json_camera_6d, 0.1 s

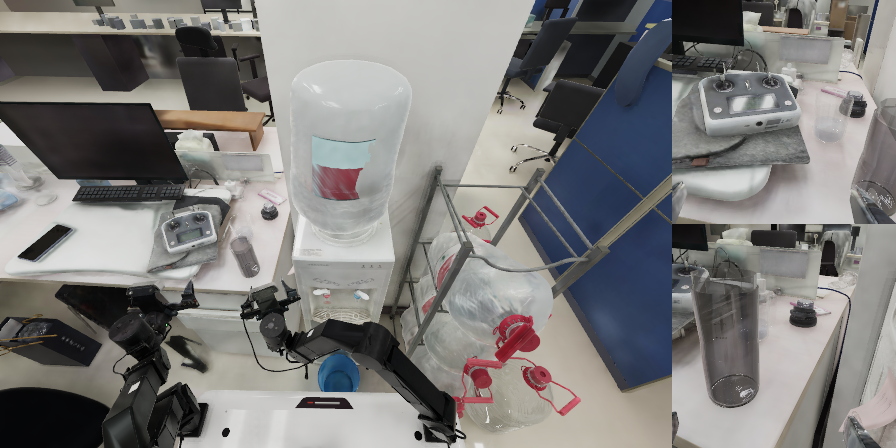R -208 187 822, -33 -66 67, 94 -25 22, 88. L -450 167 754, -8 -65 75, 100 -7 5, 87. Camera 834, 0 -69 -73
{"right": {"position": [-0.208, 0.187, 0.822], "rotation": [-0.025, -0.705, -0.709, 0.943, -0.252, 0.217], "gripper": 0.088}, "left": {"position": [-0.450, 0.167, 0.754], "rotation": [-0.025, -0.756, -0.654, 0.996, -0.074, 0.047], "gripper": 0.087}}

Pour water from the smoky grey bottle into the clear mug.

{"right": {"position": [-0.250, 0.176, 0.850], "rotation": [-0.037, -0.715, -0.698, 0.942, -0.258, 0.215], "gripper": 0.088}, "left": {"position": [-0.450, 0.166, 0.753], "rotation": [-0.020, -0.754, -0.657, 0.996, -0.069, 0.048], "gripper": 0.087}}
